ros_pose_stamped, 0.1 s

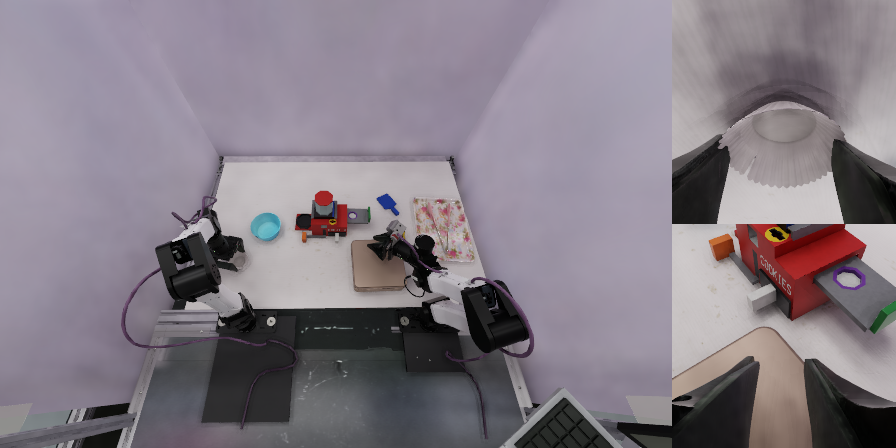R 256 -127 115, 58 80 -16, 81 -59 -1, 31. L 222 382 24, 0 6 -100, 98 -20 -2, 72. Camera -164 14 945, 51 -1 -86, 0 -100 1
right_pose: {position: {x: 0.2563, y: -0.1266, z: 0.1154}, orientation: {x: -0.680, y: -0.346, z: -0.574, w: 0.297}}
right_gripper: {position: 0.0308}
left_pose: {position: {x: 0.2221, y: 0.3825, z: 0.0236}, orientation: {x: -0.773, y: -0.634, z: -0.017, w: 0.024}}
left_gripper: {position: 0.0717}

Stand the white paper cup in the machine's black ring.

right_pose: {position: {x: 0.2563, y: -0.1265, z: 0.1155}, orientation: {x: -0.681, y: -0.345, z: -0.574, w: 0.297}}
right_gripper: {position: 0.0300}
left_pose: {position: {x: 0.2238, y: 0.3834, z: 0.0255}, orientation: {x: -0.771, y: -0.636, z: -0.018, w: 0.023}}
left_gripper: {position: 0.0703}
